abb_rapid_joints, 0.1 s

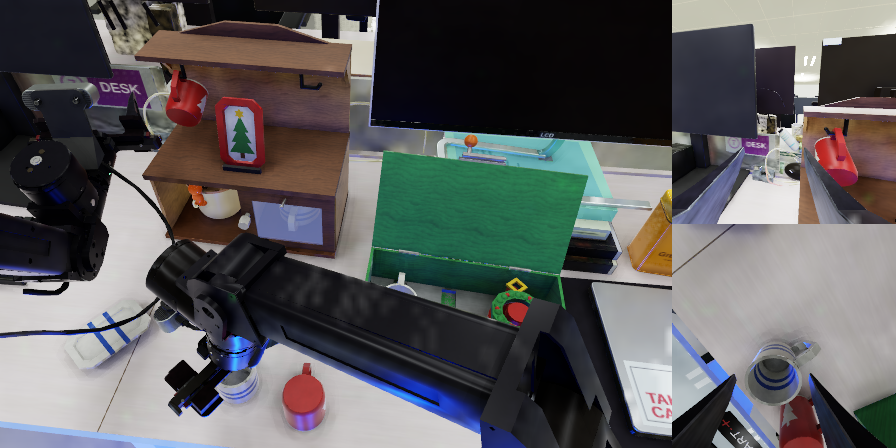R joints 64 133 117 -59 2 5, 234 154 59, 13 22 -97, 85 -53 0, 74. L joints 9 108 52 71 0 -1, 514 385 252, 95 15 26, 15 -99 1, 69. Camera -17 -6 607, 68 8 -72, 12 -99 0
T_ROB_R: MoveAbsJ [63.7,133.4,117.1,-58.9,2.1,4.9], vmax, fine, tool0;
T_ROB_R: g_MoveTo 73.5;
T_ROB_L: MoveAbsJ [8.8,108.0,52.0,70.7,0.1,-0.8], vmax, fine, tool0;
T_ROB_L: g_MoveTo 69.0;

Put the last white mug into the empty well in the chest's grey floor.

T_ROB_R: MoveAbsJ [63.4,134.0,116.1,-57.1,2.0,4.6], vmax, fine, tool0;
T_ROB_R: g_MoveTo 74.5;
T_ROB_L: g_MoveTo 69.9;
